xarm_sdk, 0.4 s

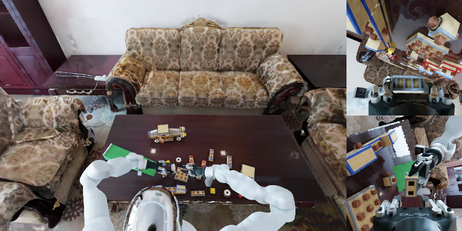R 519 -64 135, 33 86 -38, 33 27 90, 40. L 523 -7 120, -3 -97 -25, 93 7 -36, 63. Camera -81 -59 1262, 70 4 -71, 3 -100 -3
right.set_servo_cartesian([519.4, -63.8, 135.0, 112.8, -11.1, 154.6])
right.set_gripper_position(335)
left.set_servo_cartesian([522.6, -7.2, 120.1, -124.8, 64.2, 146.5])
left.set_gripper_position(530)

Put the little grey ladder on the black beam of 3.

right.set_servo_cartesian([499.2, -172.8, 147.7, 112.9, -11.1, 154.5])
right.set_gripper_position(342)
left.set_servo_cartesian([511.7, -27.4, 117.5, -118.6, 44.1, 158.9])
left.set_gripper_position(185)
